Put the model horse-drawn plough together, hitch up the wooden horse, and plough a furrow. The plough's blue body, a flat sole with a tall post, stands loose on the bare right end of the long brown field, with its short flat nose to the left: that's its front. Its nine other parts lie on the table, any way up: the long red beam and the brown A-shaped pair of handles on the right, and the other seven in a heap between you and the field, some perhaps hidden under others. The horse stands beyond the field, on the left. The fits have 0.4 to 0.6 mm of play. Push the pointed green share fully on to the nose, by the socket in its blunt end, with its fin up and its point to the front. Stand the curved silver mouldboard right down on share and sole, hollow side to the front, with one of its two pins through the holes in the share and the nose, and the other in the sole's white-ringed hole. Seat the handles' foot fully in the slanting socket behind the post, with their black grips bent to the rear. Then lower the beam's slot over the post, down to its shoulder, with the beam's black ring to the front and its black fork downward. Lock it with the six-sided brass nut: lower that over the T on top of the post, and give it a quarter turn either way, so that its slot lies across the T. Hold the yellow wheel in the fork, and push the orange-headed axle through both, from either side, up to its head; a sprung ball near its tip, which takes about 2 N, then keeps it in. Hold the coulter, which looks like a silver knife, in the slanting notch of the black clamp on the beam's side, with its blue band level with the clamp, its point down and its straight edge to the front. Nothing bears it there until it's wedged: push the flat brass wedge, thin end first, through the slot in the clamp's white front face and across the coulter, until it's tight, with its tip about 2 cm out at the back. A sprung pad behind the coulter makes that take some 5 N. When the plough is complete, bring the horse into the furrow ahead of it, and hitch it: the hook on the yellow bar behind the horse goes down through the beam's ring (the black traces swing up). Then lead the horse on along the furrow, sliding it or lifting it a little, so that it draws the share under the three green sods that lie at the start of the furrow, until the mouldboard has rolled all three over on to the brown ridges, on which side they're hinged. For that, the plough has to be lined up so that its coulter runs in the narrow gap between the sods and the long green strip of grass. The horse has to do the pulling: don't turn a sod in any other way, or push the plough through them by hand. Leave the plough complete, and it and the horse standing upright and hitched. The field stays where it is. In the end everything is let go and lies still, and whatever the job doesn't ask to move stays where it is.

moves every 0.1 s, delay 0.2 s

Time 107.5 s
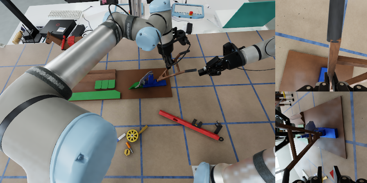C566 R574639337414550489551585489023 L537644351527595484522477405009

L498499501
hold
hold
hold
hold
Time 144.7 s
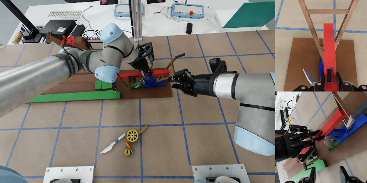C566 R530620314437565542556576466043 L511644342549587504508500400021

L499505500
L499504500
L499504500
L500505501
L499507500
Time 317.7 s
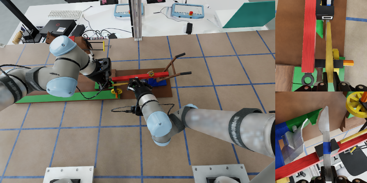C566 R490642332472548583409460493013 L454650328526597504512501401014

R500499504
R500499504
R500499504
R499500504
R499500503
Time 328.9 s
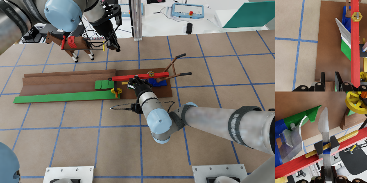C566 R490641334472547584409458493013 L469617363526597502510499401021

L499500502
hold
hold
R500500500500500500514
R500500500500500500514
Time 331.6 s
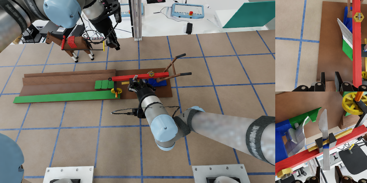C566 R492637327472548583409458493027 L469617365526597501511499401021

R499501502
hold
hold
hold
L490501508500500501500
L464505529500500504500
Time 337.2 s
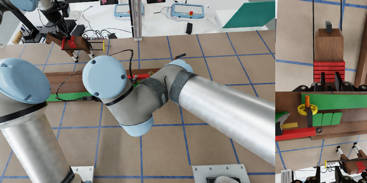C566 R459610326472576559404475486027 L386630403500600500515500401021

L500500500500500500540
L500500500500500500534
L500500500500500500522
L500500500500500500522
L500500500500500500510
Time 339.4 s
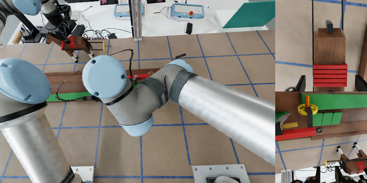C566 R459610326472576559404475486027 L386634403500600500515500401082

L500512500
L500511500
L500510500
L500510500
L500509500
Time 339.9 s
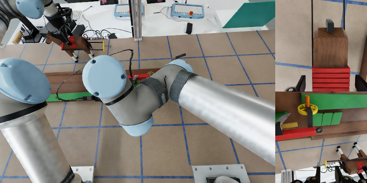C566 R459610326472576559404475486027 L386637403500600500515500401082

L500509500
L500508500
L500508500
L500508499
L500508499
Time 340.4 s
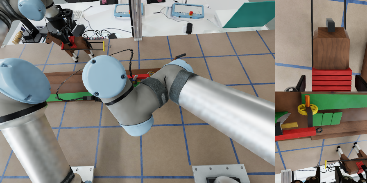C566 R459610326472576559404475486027 L386639403500600500515500401082

L500508499
L500508500
L500507500
L500507500
L500507500
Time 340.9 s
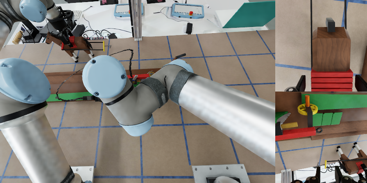C566 R459610326472576559404475486027 L386641403500600500515500401082

L500508500
L500508500
L500507500
L500506500
L500505500
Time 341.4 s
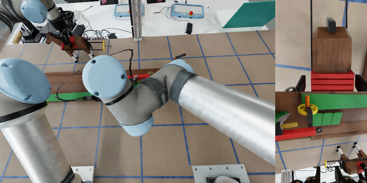C566 R459610326472576559404475486027 L386642403500600500515500401082

L500504499
L500504499
L500503499
hold
hold
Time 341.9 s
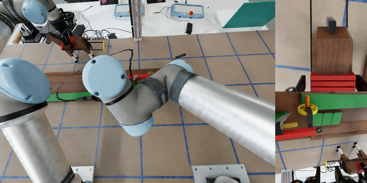C566 R459610326472576559404475486027 L386643403500600500515500401082

hold
hold
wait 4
L500499501500500500460
L500499501500500500460
L500499501500500500460
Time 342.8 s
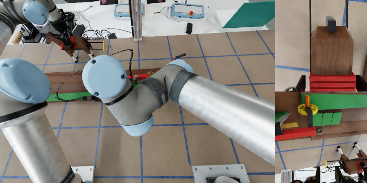C566 R459610326472576559404475486027 L386643403500600500515500401082

hold
L500500500500500500460
L500500500500500500460
L500500500500500500460
L500500500500500500460
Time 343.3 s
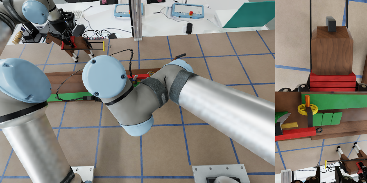C566 R459610326472576559404475486027 L386643403500600500515500401059

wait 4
L500496500
L500492500
L500479494
L501466488
L502455477
L502447468
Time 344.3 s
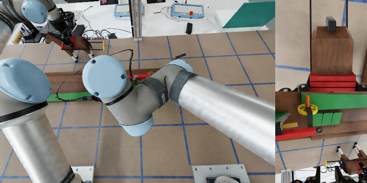C566 R459610326472576559404475486027 L386642402500600499515499401059

L502459471
L502470478
L501482487
L501490493
L500494496
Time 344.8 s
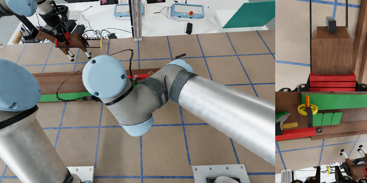C566 R459610326472576559404475486027 L387630395500600500515500401059

L500495498
L500496499
L500498500
hold
hold
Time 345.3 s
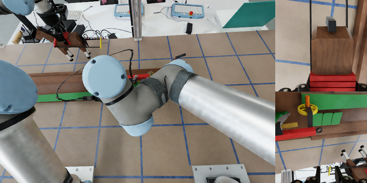C566 R459610326472576559404475486027 L387628394500600500515500401059

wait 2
L500500497
L501498489500501500490
L502495475500502500490
L503491459500503500490
L505489441500505500490
L508490425500506500490
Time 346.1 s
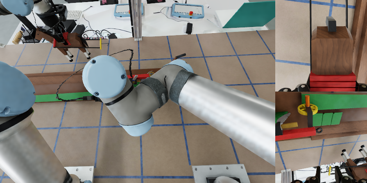C566 R459610326472576559404475486027 L387628391500600500514500401059

L511493411500506500490
L514498400500506500490
L516503395500506500490
L517508395500506500490
L517512401500506500490
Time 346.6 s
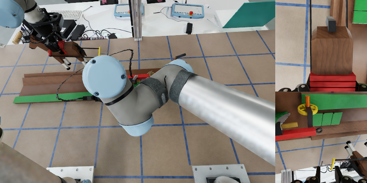C566 R459610326472576559404475486027 L390625369500600500509500400059

L516513414500505500490
L513512434500504500490
L509509457
L505506475
L503503487
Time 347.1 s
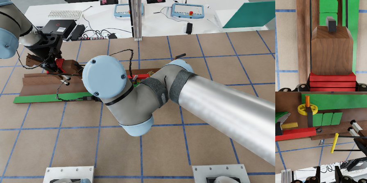C566 R459610326472576559404475486027 L394627342500600500503500400059

L501502494
L501501497
hold
hold
hold
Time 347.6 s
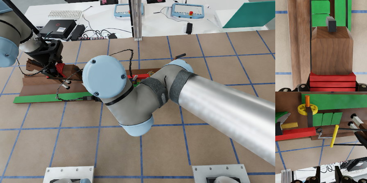C566 R459610326472576559404475486027 L395629337500600500502500400059

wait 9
L500503500
L500506500
L500509500
L500512500
L501513499
L501514499
L501514499
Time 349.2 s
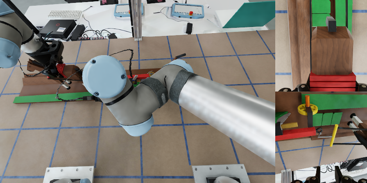C566 R459610326472576559404475486027 L395630337500600500502500400059

L501514499
L498513499
L496511499
L494510499
L492508499
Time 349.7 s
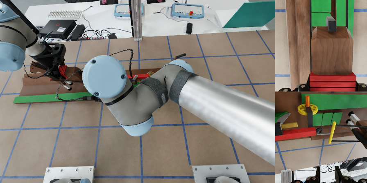C566 R459610326472576559404475486027 L395634337500600500502500400059

L492508499
L492507499
L493507499
L495505499
L496505499
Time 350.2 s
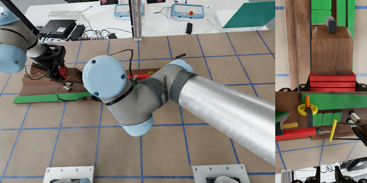C566 R459610326472576559404475486027 L393636337500600500502500400059

L498505499
L498506499
L499506499
L499506499
L499506499
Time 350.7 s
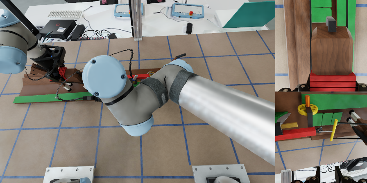C566 R459610326472576559404475486027 L393637337500600500502500400059

L499505499
L499505499
L499505499
L499505499
L500505499
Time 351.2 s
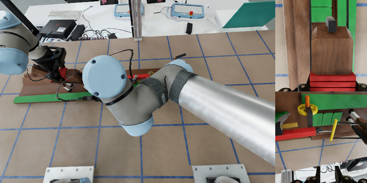C566 R459610326472576559404475486027 L392639337500600500502500400059

L500505499
L500505499
L500505499
L500505499
L500504499
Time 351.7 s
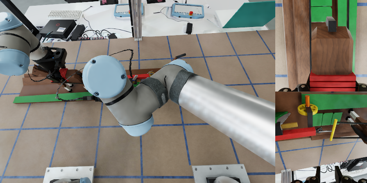C566 R459610326472576559404475486027 L392640337500600500502500400059

L500503499
L500502499
L500502499
L500501499
L500501499
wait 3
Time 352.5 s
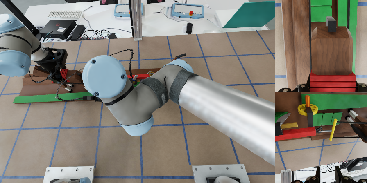C566 R459610326472576559404475486027 L392641337500600500502500400059

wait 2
L496497500
L492495500
L489493500
L487491500501501500490
L488491501
L486493501
L486495501
L484496501
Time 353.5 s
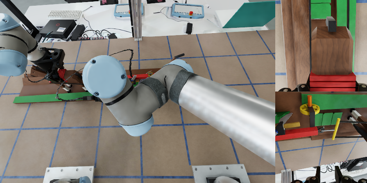C566 R459610326472576559404475486027 L390640337500600500501500400059

L483497501500501501490
L483497501
L482498500
L482499500
L482499500
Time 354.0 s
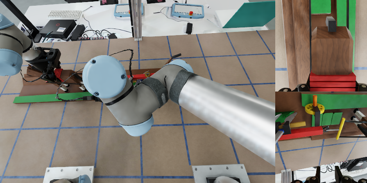C566 R459610326472576559404475486027 L385639337500600500501500400059

L482499500500500502490
L482499500
L482499500
L484499501
L484500501
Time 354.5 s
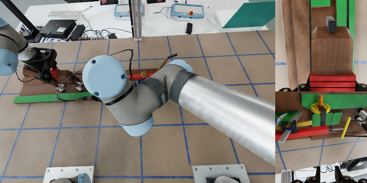C566 R459610326472576559404475486027 L381639336499600500500500400059

L483500501
L483500501
L482499501
L482499501500500502490
L482499501
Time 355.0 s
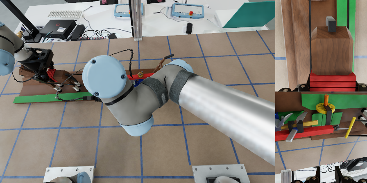C566 R459610326472576559404475486027 L376639336498600500500500400059

L482499500
L482499500
L481499500
L481499501
L481499501
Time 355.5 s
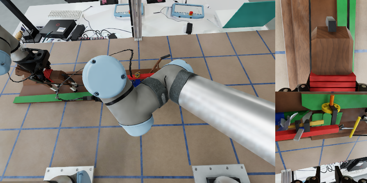C566 R459610326472576559404475486027 L371639336497600500500500400059

L483499501500500501490
L484499500
L484499500500500502490
L483499500
L482499500
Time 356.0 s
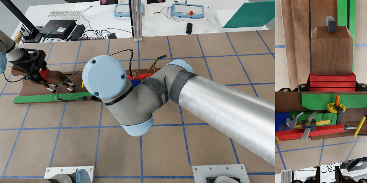C566 R459610326472576559404475486027 L366639336497600500500500400059

L482499501
L481499501
L481499501500499502490
L481499501
L481499500
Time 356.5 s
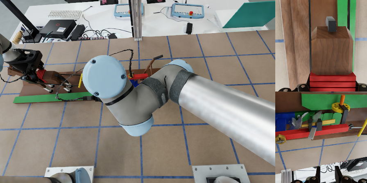C566 R459610326472576559404475486027 L361639336496600500500500400059

L482499500
L482499500
L483499500
L483499501
L483499501500500501490
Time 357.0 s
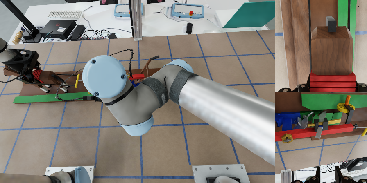C566 R459610326472576559404475486027 L356639336495600500501500400059

L483499501
L482499500
L482499500500500502490
L482499500
L481499500
